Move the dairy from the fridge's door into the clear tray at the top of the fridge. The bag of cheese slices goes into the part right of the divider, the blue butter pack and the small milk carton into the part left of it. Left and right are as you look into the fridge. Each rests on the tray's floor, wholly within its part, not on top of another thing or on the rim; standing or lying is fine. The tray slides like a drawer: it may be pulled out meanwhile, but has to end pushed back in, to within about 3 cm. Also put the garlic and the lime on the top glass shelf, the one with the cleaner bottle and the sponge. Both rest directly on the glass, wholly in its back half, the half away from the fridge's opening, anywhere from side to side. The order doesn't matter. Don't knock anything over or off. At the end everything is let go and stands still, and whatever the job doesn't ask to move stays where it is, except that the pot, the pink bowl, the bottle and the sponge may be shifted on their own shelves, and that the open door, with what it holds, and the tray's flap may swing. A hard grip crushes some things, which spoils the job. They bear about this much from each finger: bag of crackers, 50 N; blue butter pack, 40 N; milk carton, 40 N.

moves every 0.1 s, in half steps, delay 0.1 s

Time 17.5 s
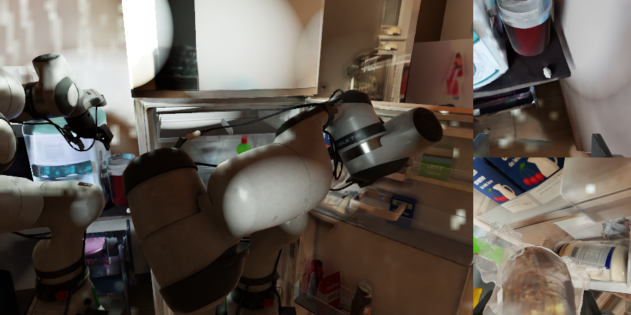C518 R576581454486554583564569466076e484558336 L381581503504587549600499495089e392534351

R471490565493526545490e557534468
R469490566493528547490e559536470
R467490564493528547490e561536469
R465488564493528547490e561536471
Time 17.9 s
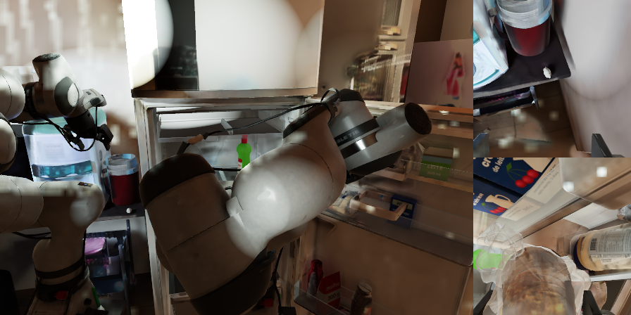C518 R572580463481554582541580456076e493559332 L381581503504587549600499495089e392534351

R460486563491528549490e564536473
R456486563491528549490e566536475
R454484563491528549490e566536479
R452484561491528549490e566536481
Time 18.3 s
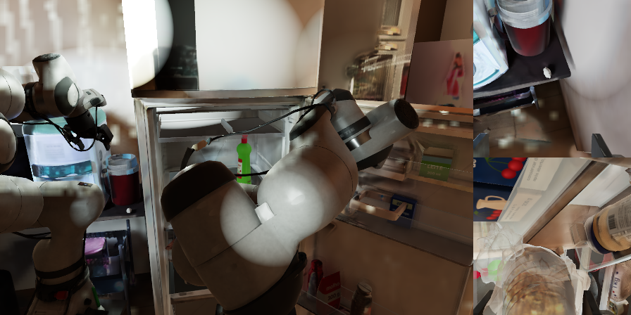C518 R566578472475554581510584447076e503560330 L381581503504587549600499495089e392534351

R450484560489528551490e569536483
R448484556489526551490e569536485
R445482554489526549490e569536487
R443482552489526549490e567536489
